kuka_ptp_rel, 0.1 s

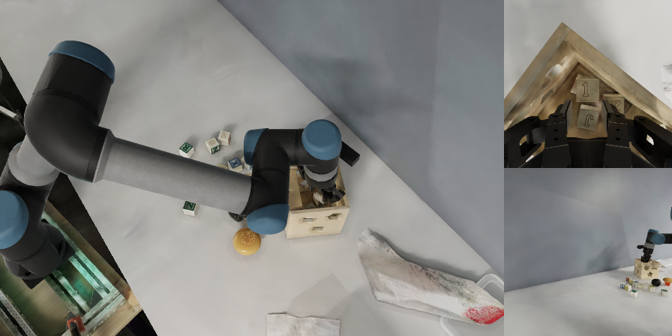R joints -232 -56 79 -119 -82 -48, 581 -466 98, 18 0 -98, -6 -100 -1, 35. Camera 56 -717 1089, 39 36 -85, 68 -73 0

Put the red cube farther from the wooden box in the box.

PTP_REL {A1 0.15, A2 -0.04, A3 -0.67, A4 1.06, A5 -0.53, A6 0.32}
GRIP(34.7)
